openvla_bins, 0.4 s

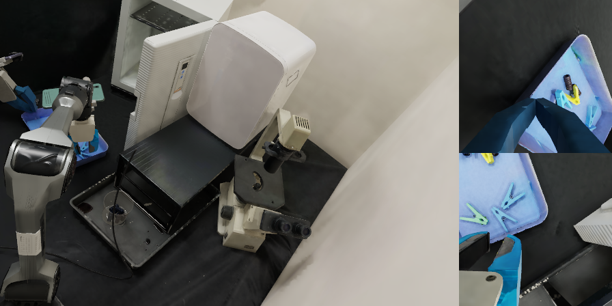R -461 -10 992, -36 41 84, 90 -10 43, 23. L -675 -151 1071, 26 57 78, 96 -22 -16, 0. Camera 900, 35 -66 -67

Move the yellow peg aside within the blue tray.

106 108 154 142 110 104 38 128 128 128 128 128 128 0
